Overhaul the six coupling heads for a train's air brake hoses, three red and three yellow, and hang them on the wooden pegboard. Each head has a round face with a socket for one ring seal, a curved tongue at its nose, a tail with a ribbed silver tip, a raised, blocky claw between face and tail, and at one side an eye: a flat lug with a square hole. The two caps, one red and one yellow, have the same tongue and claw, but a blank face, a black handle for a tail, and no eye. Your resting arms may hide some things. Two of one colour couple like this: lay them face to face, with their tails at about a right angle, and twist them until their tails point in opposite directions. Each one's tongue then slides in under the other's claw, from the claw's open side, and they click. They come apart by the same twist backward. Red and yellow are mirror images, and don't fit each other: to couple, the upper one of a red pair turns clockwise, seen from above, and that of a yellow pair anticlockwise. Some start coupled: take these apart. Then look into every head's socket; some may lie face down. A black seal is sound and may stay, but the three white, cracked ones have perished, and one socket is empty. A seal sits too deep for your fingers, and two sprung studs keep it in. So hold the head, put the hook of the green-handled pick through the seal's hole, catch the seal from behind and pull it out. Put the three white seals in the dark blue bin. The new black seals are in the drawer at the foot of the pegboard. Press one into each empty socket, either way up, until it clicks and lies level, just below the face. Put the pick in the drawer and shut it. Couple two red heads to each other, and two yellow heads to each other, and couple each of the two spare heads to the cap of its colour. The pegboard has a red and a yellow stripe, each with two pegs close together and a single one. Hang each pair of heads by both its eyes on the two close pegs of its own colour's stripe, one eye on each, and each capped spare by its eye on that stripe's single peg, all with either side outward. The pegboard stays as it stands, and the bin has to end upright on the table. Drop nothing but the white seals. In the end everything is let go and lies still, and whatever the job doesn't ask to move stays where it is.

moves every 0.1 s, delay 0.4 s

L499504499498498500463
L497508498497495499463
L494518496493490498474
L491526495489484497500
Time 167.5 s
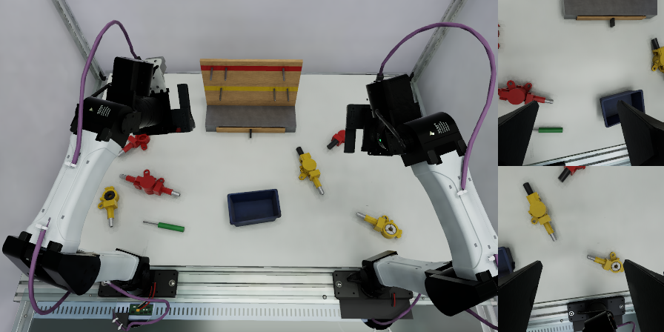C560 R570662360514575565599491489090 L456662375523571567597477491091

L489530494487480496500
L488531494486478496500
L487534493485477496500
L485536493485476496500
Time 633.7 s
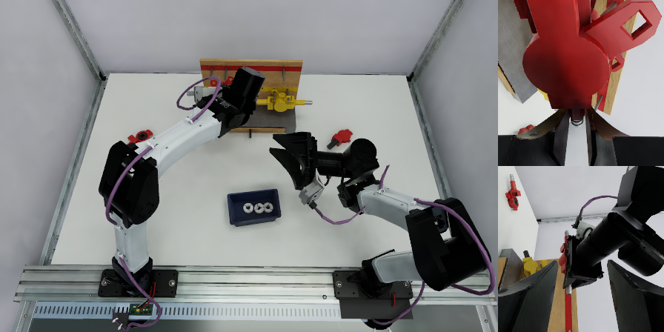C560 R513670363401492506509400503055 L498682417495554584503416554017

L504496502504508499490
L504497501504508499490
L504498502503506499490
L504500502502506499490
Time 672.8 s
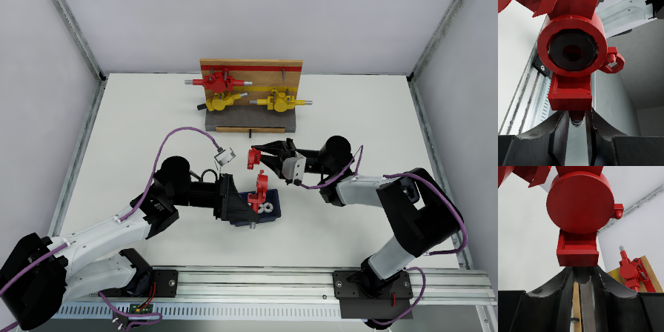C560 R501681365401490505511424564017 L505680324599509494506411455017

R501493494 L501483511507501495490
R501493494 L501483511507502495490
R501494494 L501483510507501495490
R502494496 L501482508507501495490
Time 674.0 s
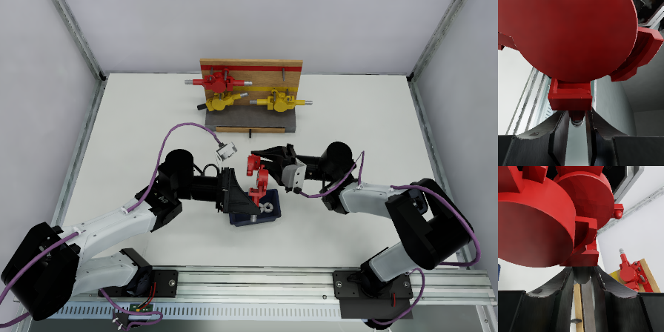C560 R501679361401490506511423563017 L505680328599509495506411456017

hold
L500503500
L500503500
L500503500
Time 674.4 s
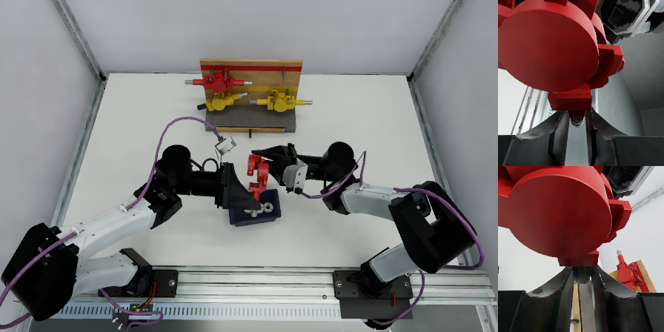C560 R501678361401490506512423563017 L505676329600506494503413451017

L500503500
L500503500
L500503500
L500503500
L500503500
R501500500 L499503502498500502490
R501501499 L497503504498501502490
R502500497 L497503505498501502490
R502499496 L497502506498502502490
R502497496502500500490 L498500504497502502490
R503495496504501501490 L499497503496502501490
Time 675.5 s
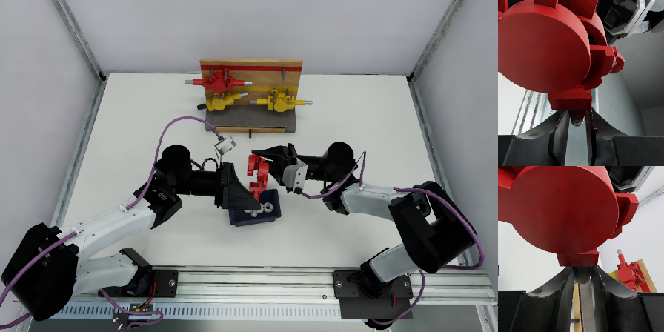C560 R501679361401490506512423563017 L505676329600506495503413451017

R502495497505501500490 L499494502495501501490
R502496498505501500490 L500492501494501500490
R501494500506500500490 L500492500493501500490
R500495500506500500490 L500492500493501501490
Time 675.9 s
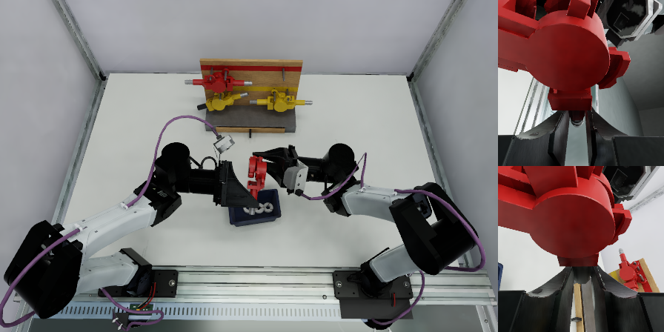C560 R502679360401490506512423562017 L504678331600508495504412453017

R500496500505499500490 L500493501494500501490
R500496499504499500490 L500493502496500501490
R500496499 L500494501496500500490
R500496499 L500494501497500500490
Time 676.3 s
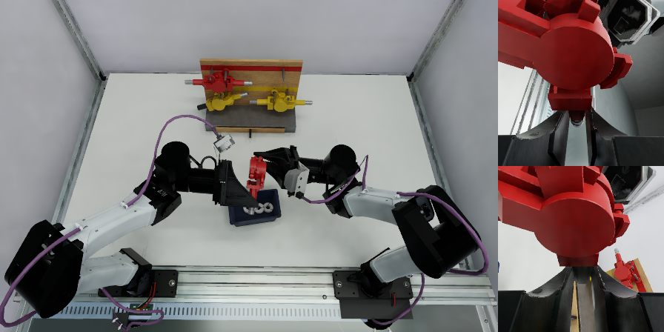C560 R503679360401490507512420559017 L504677331599507493504410456017

R500496499 L500495501
R500496499 L501496501
R500497498 L500497500
R499497498
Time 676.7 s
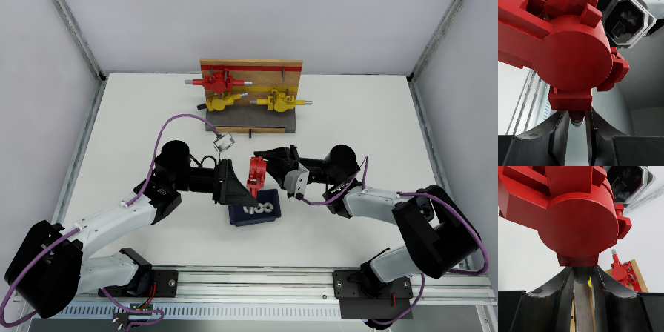C560 R503678360401490507512419557017 L504677331599508493504409458017

R499498498
R499499499
hold
hold
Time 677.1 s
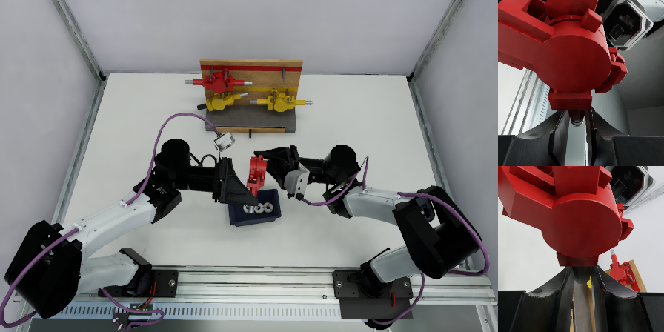C560 R503678360401490507512418556017 L504676331599508493504408460017

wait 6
R500499499 L501500502
hold
R500498500502500501490 L501499501498499500490
R501497500504500501490 L501498501496499500490
R501496501507501500490 L501496501494499501490
R501495501510501500490 L501495500491499501490
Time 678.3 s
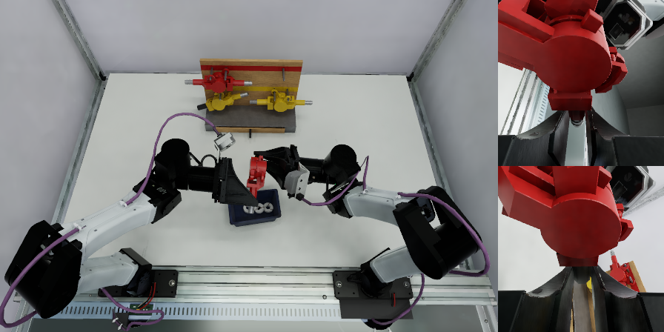C560 R503678359401490507512418556017 L504676331599508492504408460017

R501494502511501500490 L501494499490499501490
R501494502511501500490 L501494498489499501490
R501494502512501500490 L500493497488499501490
R501494502513501499490 L500493497487499502490
R501496502510501499490 L500495497489499502490
